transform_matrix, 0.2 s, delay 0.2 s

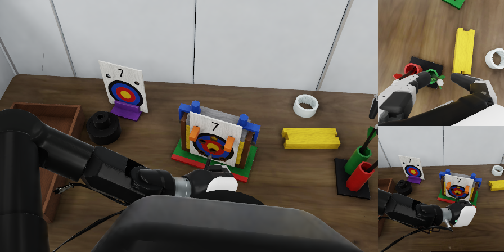R 502 -392 191, 2 44 -90, 98 15 9, 29, tips -5 117 183, -5 165 178, -14 122 115, -33 124 111, -52 128 109. L 401 4 91, 77 11 -63, -18 -90 -39, 9, tips 9 130 175, 7 157 173, 17 123 114, 36 124 110, 55 128 108. Camera -3 21 815, 61 2 -79, 4 -100 0
right matrix: -0.175 0.984 0.015 0.502 0.886 0.151 0.439 -0.392 0.430 0.090 -0.898 0.191; gripper: 0.029; thumb: -0.005 0.117 0.183; index: -0.005 0.165 0.178; middle: -0.014 0.122 0.115; ring: -0.033 0.124 0.111; little: -0.052 0.128 0.109
left matrix: 0.613 -0.184 0.769 0.401 -0.413 -0.904 0.113 0.004 0.674 -0.387 -0.630 0.091; gripper: 0.009; thumb: 0.009 0.130 0.175; index: 0.007 0.157 0.173; middle: 0.017 0.123 0.114; ring: 0.036 0.124 0.110; little: 0.055 0.128 0.108

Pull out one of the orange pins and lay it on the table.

right matrix: -0.401 0.913 0.074 0.495 0.901 0.378 0.212 -0.331 0.166 0.152 -0.974 0.180; gripper: 0.036; thumb: -0.005 0.118 0.183
left matrix: 0.737 -0.018 0.675 0.429 -0.207 -0.957 0.202 0.120 0.643 -0.289 -0.709 0.089; gripper: 0.000
